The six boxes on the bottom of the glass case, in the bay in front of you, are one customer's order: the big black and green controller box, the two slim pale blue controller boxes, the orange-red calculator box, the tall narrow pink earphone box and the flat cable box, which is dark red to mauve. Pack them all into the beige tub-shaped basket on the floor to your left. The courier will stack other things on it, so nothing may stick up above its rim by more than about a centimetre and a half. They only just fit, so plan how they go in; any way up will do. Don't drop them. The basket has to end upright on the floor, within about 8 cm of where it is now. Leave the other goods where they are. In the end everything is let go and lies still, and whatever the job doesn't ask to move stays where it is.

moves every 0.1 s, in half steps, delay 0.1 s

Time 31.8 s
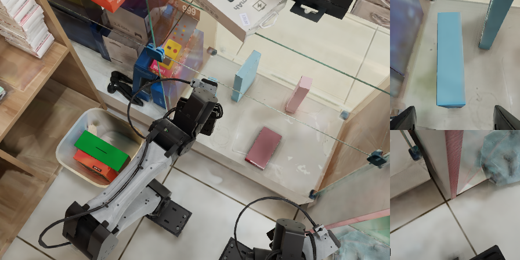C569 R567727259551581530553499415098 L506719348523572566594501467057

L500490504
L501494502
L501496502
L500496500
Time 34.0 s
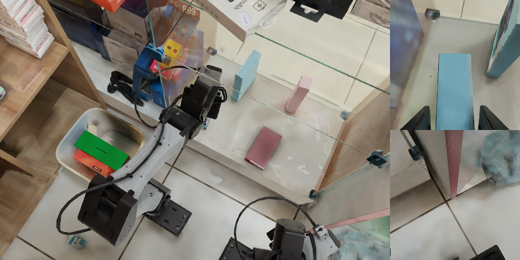C569 R567727259551581530553499415098 L509728362522569569595501470036

L497518493496500501479
L499510496498500501487
L499510496498500501487
L499510496498500501487
L499472498501500497490
L503434501507500495490
L490420480507492495490
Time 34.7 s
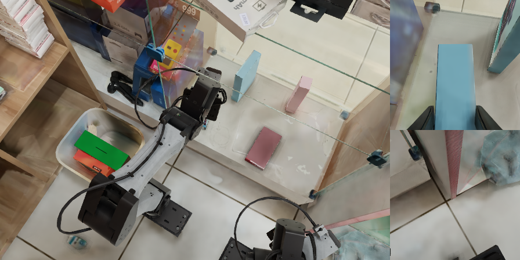C569 R567727259551581530553499415098 L509728361521572566595501469030

L481414462510482492490
L457406443515462488490
L440400433517446483490
L414402430518426480490
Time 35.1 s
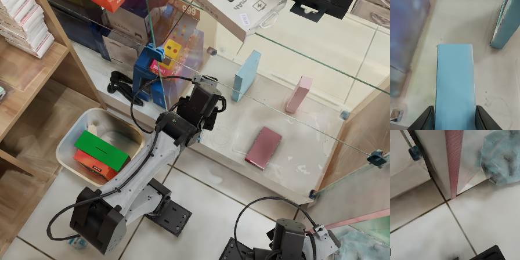C569 R567727259551581530553499415098 L503724348512577563597503477030

L397406432519412478490
L377410457523400476490
L364412480529394476490
L358416509532398477490
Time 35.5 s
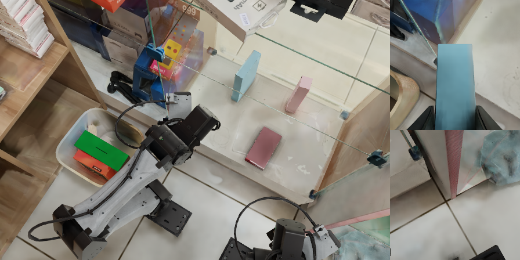C569 R567727259551581530553499415098 L484717335487578561598503518030

L355422524531406480490
L356438533522420490490
L363452534513436495490
L369484528502448499490
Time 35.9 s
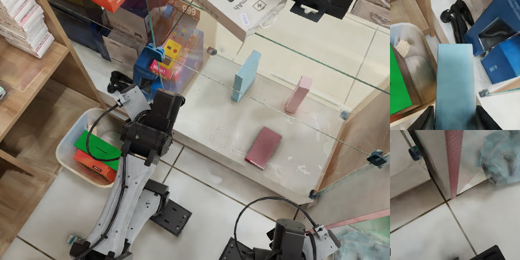C569 R567727259551581530553499415098 L459711339460574554574490567030

L376508523496456500490
L397518515496468501490
L414528509498476501490
L442532505498486501490
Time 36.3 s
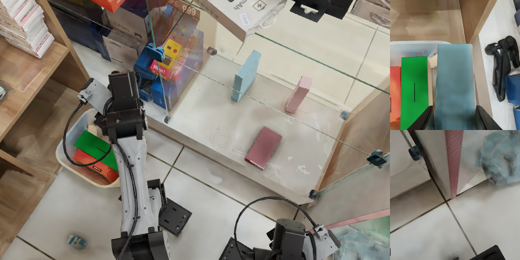C569 R567727259551581530553499415098 L439715342449576540553491584030

L460526502501490502490
L481510501
L489496500
L493486503504500505490
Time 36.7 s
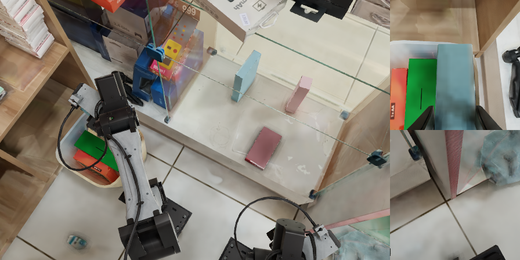C569 R567727259551581530553499415098 L435721342449578537550492586030

L493484503506498504490
L493484503506498504490
L493484503504498505490
L494484502504498505490
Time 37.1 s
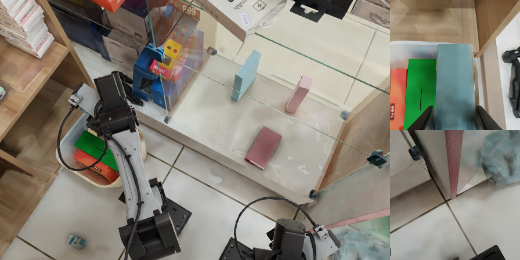C569 R567727259551581530553499415098 L435720342449577537550492586030

L494486500
L494486500
L496488500
L496488500
L498488501
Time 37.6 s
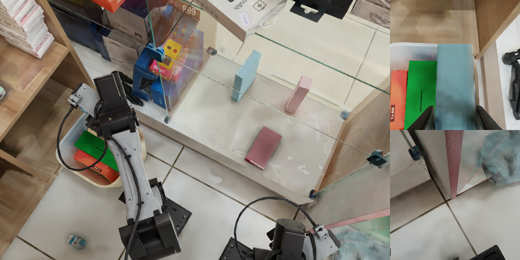C569 R567727259551581530553499415098 L435720342447576537550492586030

L498490501
L499492503
L501492502
L501494502
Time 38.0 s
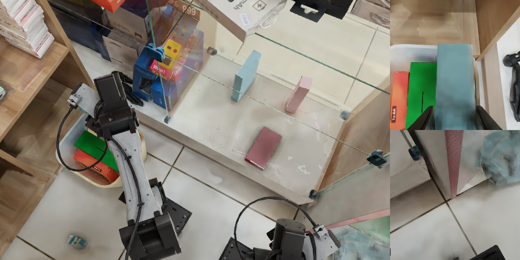C569 R567727259551581530553499415098 L434719342447576537549492587030

L501496502
hold
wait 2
L496516506497500499490
L489532511494500496490
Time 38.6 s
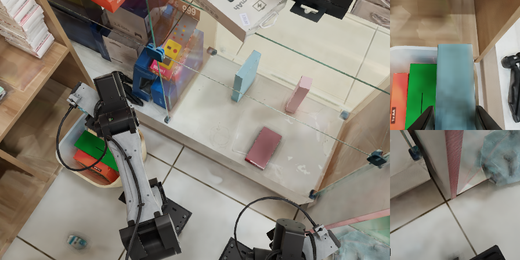C569 R567727259551581530553499415098 L434718343446575538549491586030

L492542507497500497490
L499554496495500498490
L507566491494502496490
L508568486493502494490
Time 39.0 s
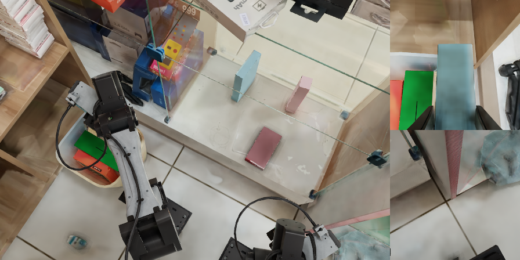C569 R567727259551581530553499415098 L432722345445573540549490587030

L507576489493502494490
L507586489492502495490
L508612486489502493490
L509632484485502493490
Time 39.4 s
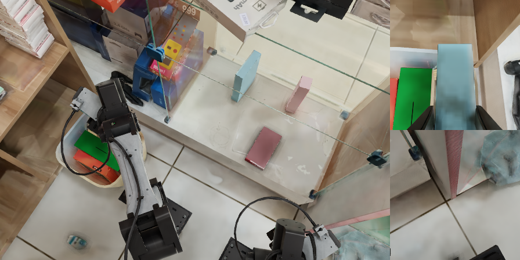C569 R567727259551581530553499415098 L432731345444572541549488587030

L513642482482502492490
L516644481483504494490
L519632482485504495490
L521624481485502495490
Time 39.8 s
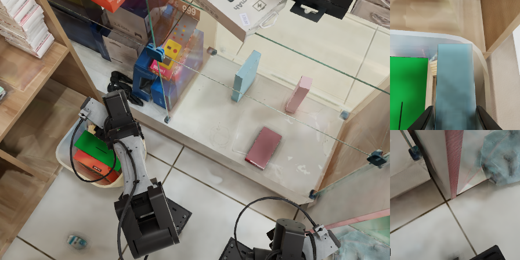C569 R567727259551581530553499415098 L432749346445573540549489587030

L522608485485502495490
L522596483487500494490
L516570485492498495490
L510550488494496496490
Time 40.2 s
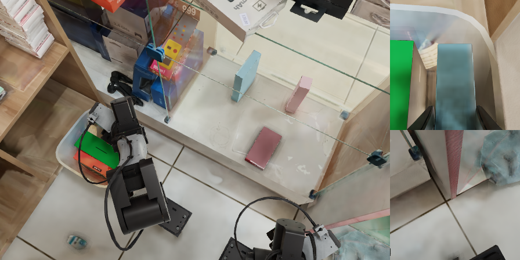C569 R567727259551581530553499415098 L433760348446574540550491586030

L510534486494498496490
L511528483494498496490
L513526482494498496490
L513526482494498496490
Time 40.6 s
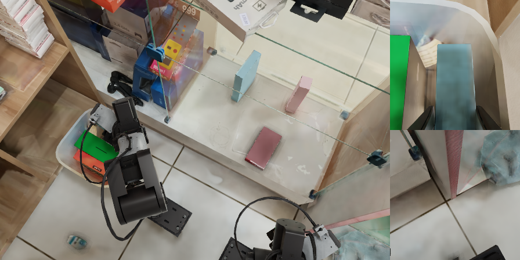C569 R567727259551581530553499415098 L433761349445574539550491586030

L511526483496500495490
L510526481496500495490
L511524483494500496490
L508518488494500496490
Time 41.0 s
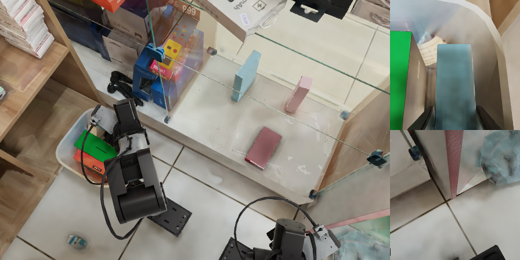C569 R567727259551581530553499415098 L434763347445574538549491587030

L506510493
L504506494
L502504495
L503502497
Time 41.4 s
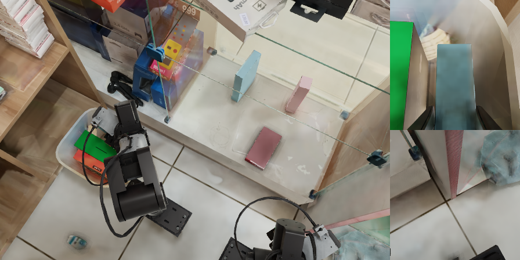C569 R567727259551581530553499415098 L434764347446575538549492587030

hold
hold
hold
hold
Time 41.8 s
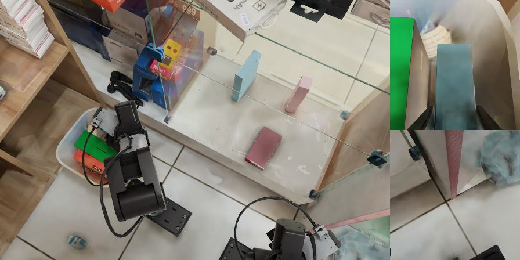C569 R567727259551581530553499415098 L435765346446576537549492587030

L500498504
L501496508
L501498508
L503500507
L501500508
L501500508
L501500508
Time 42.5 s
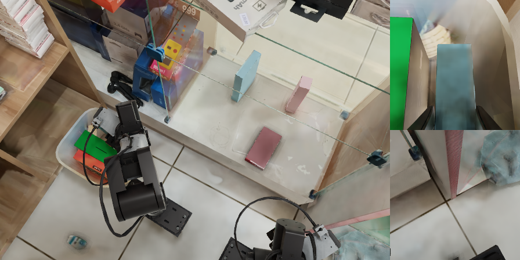C569 R567727259551581530553499415098 L435765346446576537549493587030

L501498508
L501498508
L501498508
L499496509
L499496509
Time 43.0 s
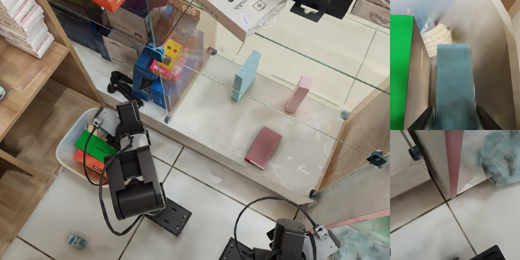C569 R567727259551581530553499415098 L435765346446576536549493587030

L500496506
L500496506
L500498506
L500494506
L500490506
L500490506
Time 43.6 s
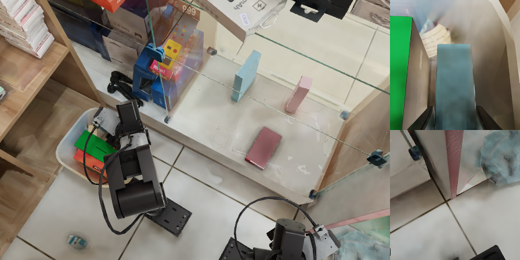C569 R567727259551581530553499415098 L435765347446576536549493587030

L500492504
L501492504
L501494502
L501494502
L501494502
L501494502
L501494502
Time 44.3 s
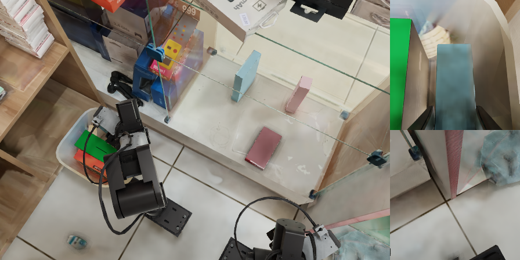C569 R567727259551581530553499415098 L435765347446576536549493587030

L501494502
L501496502
hold
hold
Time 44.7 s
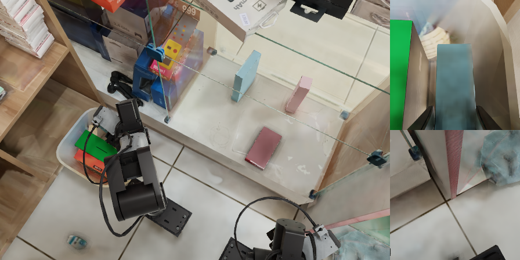C569 R567727259551581530553499415098 L435764347446576537549492587030

hold
L501500502502500499514
L501498502502500499505
hold
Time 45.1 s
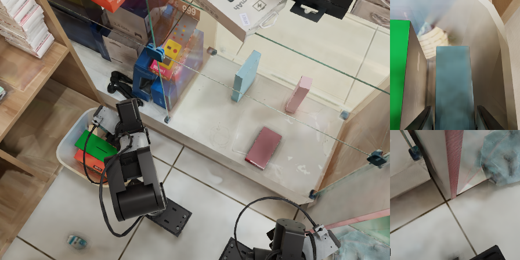C569 R567727259551581530553499415098 L436763349447575539549489587038

L498508490
L498512488
L498512488
L498512488
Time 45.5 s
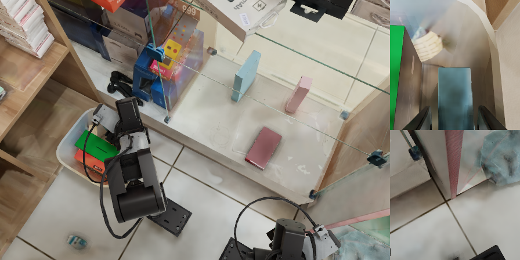C569 R567727259551581530553499415098 L435762349447575540549489586034

L498498488494500500500
L498484488
L499450492
L497414510506502504500
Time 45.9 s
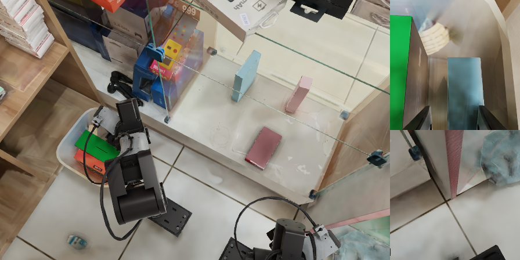C569 R567727259551581530553499415098 L436762346448578535549494587034

L526388512512512508524
L555382505511522511524
L597394496511536513512
L618404494516540515500
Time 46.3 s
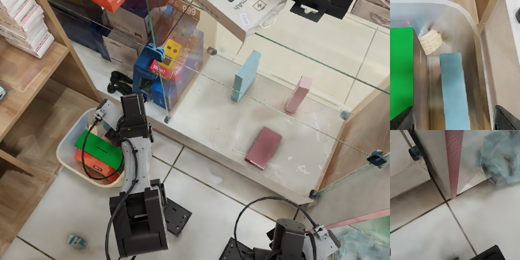C569 R567727259551581530553499415098 L446746345452576543561494579058

L629420492518542514500
L630428494520538514500
L632438499520536514500
L636446504522534513500
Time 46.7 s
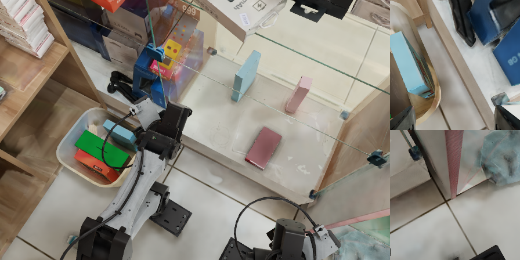C569 R567727259551581530553499415098 L473736343466571561586497551058

L640454509522532509500
L644454514526534505500
L646452518524536502500
L648452519524540502500
